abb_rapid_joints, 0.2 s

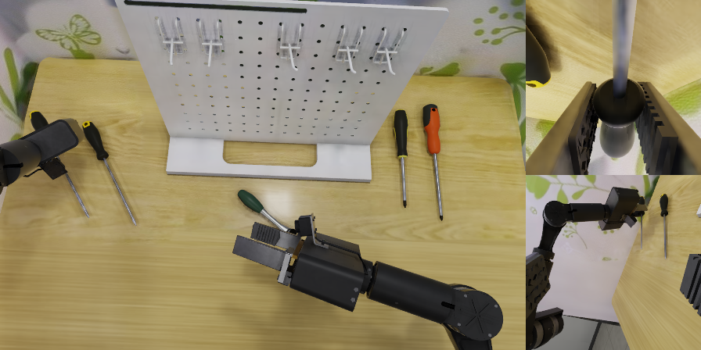R joints -95 76 82 -100 93 59 -16, 456 -104 186, 35 93 -12, 33 -25 -91, 80. L joints 50 115 64 60 48 -62 -25, 656 267 55, 47 27 -84, -50 86 0, 21. Camera 399 -104 669, 29 -3 -96, -3 -100 2
T_ROB_R: MoveAbsJ [-95.4,76.0,81.7,-99.9,93.5,59.4,-16.2], vmax, fine, tool0;
T_ROB_R: g_MoveTo 79.7;
T_ROB_L: MoveAbsJ [49.8,114.7,64.2,60.4,48.1,-61.9,-25.3], vmax, fine, tool0;
T_ROB_L: g_MoveTo 21.4;

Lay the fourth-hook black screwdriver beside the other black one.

T_ROB_R: MoveAbsJ [-95.6,76.3,81.6,-99.9,93.4,59.2,-16.5], vmax, fine, tool0;
T_ROB_R: g_MoveTo 80.0;
T_ROB_L: MoveAbsJ [50.4,114.6,62.0,56.5,49.8,-58.3,-26.9], vmax, fine, tool0;
T_ROB_L: g_MoveTo 0.0;
